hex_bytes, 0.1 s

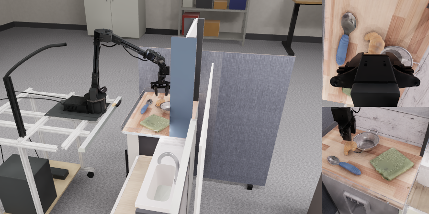R 4 580 1205, 0 100 1, 100 0 5, 40. Camera 660, 0 48 88, 100 0 0

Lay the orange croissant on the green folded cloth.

81E8008058068037CF347
